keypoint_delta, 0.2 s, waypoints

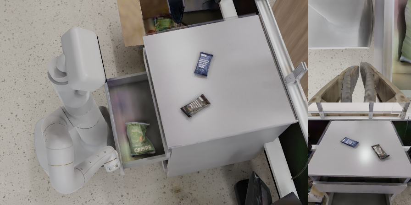R -249 2121 423, -13 96 26, 97 8 21, 0. Camera 1769, 0 94 33, 100 0 0

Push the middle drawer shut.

R500529497499497510499496510
